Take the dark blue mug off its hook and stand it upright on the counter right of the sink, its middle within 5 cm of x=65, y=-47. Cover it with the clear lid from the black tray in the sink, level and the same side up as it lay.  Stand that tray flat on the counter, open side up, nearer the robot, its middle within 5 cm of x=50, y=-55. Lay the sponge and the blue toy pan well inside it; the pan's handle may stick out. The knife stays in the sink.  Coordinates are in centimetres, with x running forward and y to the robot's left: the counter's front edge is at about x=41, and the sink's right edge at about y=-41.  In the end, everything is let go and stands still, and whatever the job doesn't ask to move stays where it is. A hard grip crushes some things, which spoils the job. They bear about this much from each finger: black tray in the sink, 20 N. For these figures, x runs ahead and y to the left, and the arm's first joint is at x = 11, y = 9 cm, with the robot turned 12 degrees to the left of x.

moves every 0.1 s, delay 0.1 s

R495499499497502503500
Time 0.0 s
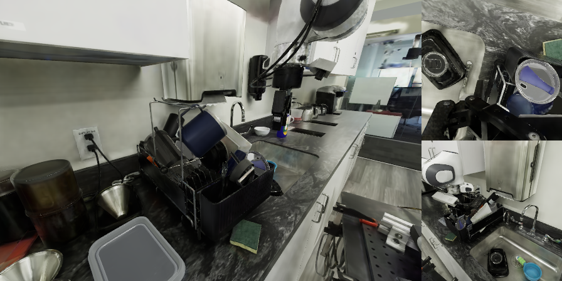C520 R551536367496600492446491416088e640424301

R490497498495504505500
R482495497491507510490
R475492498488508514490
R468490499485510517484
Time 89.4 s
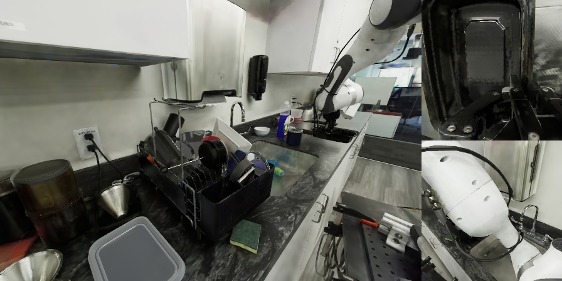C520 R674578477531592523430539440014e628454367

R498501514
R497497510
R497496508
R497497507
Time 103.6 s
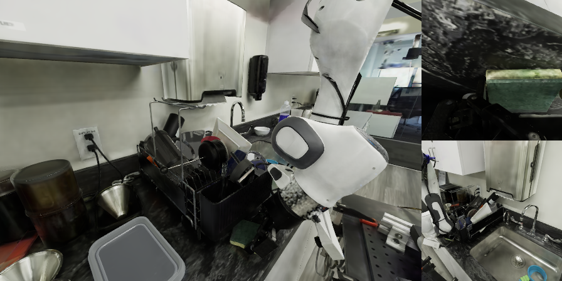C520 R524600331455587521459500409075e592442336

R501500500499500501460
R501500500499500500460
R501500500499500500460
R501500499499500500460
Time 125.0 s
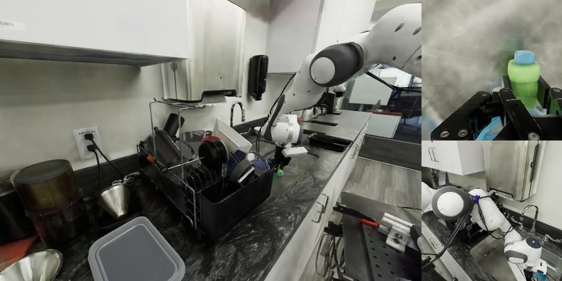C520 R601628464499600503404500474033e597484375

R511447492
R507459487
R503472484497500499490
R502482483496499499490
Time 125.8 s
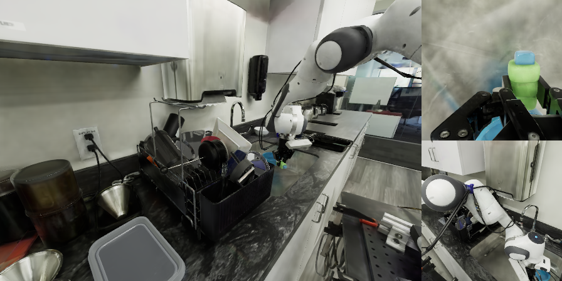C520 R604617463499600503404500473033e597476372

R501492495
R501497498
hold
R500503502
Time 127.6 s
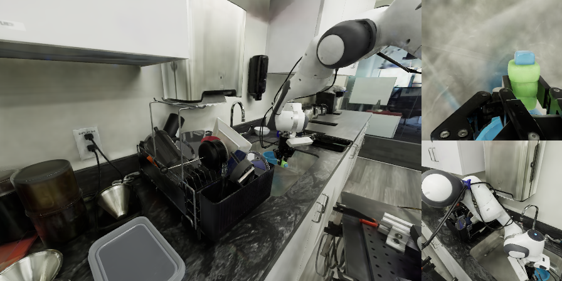C520 R604615462499600502404500473033e597473371

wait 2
R504491497
R506483494500499500490
R512465487500498500490
R515448479499496500490
R521430469499494501490
R524420460498493502490
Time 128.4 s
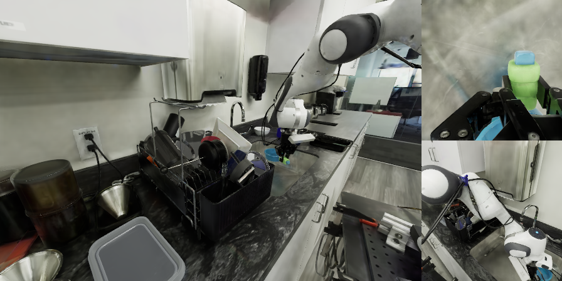C520 R609607463501600505404503472033e599467368

R533418454496491502490
R541421451496489503490
R553432454496487503490
R562442457496486503490
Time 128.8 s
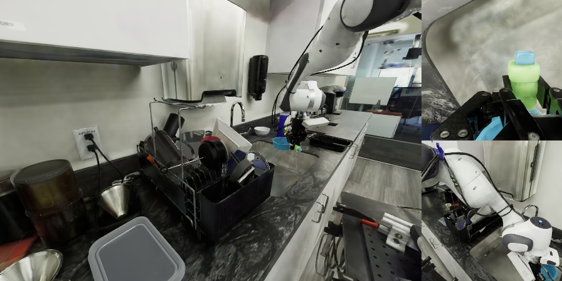C520 R621585457502600505406504465033e605452359

R569452462496485503490
R572458467496484504490
R572465478496484504490
R571470487497485504490
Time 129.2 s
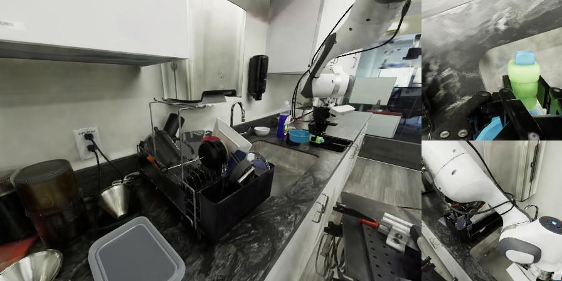C520 R645572451503600502411503454033e615443354

R567479503498486503490
R563486517498487503490
R557496533498488502490
R552506544498490502490
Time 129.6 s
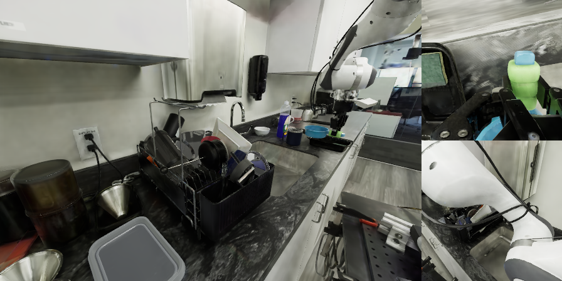C520 R670565454501600502417502444033e625445358

R545515551498491502490
R540520553497492502490
R530519546498493503490
R522516539498494503490
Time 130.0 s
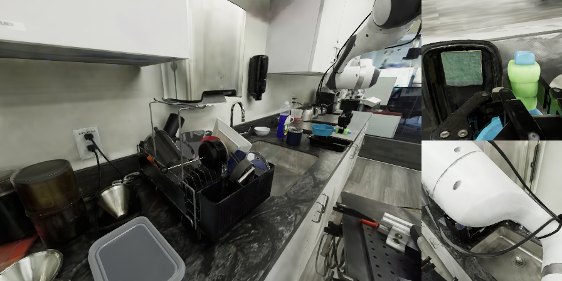C520 R683569465502600501420502441033e629453366

R510510526499495503490
R501504517499495504490
R495500510500496504490
R492498506500497504490
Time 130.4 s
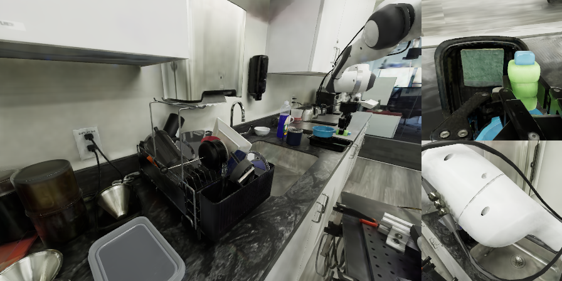C520 R687572470503600500421502439033e633460372

R492498504500497504490
R492499502500497505490
R494499502500498504490
R497500501
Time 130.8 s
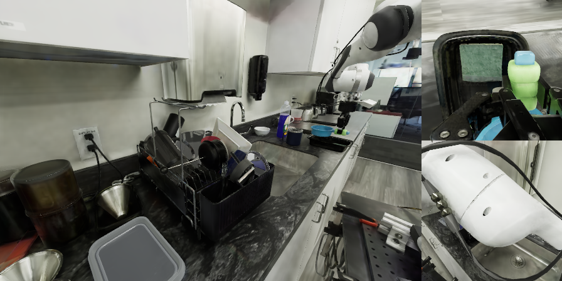C520 R685571471500600500422500438033e633461373

hold
hold
hold
hold
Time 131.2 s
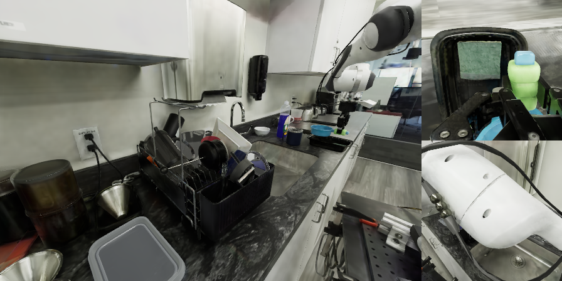C520 R685571471499600500422499437033e634462373

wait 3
R511502510
R522504520
R523504520
R526513523
R526520524
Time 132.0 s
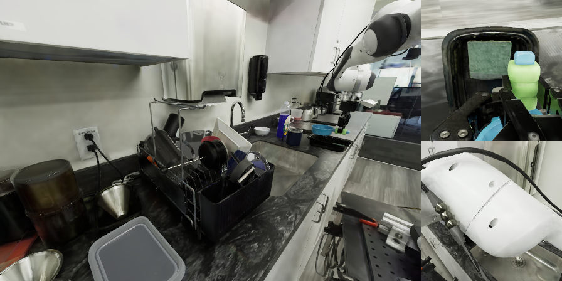C520 R691572475499600500422499438033e637467376

R518528520
R512534515
R505528510
R501525507
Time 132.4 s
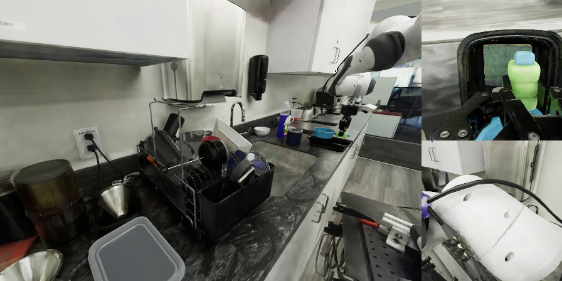C520 R695580479498600499422498438033e641475379

R500521507
R501518507
R503514506
R504513506
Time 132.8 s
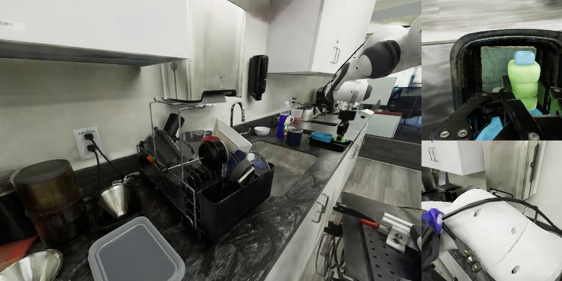C520 R694586479498600498422497437033e642479381

R504512506502499498490
R503511506502499498490
R503509506502499498490
R503509506503499498490
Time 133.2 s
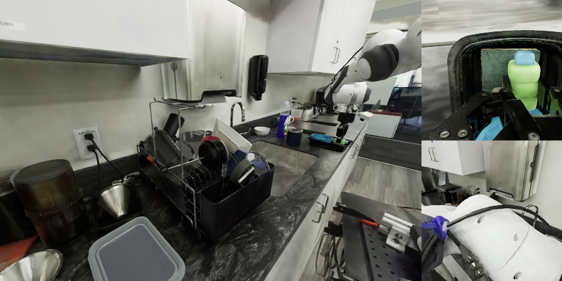C520 R694589479498600497422497437033e642481381

R503509506503500499490
R503510506
R503508505
R504506505
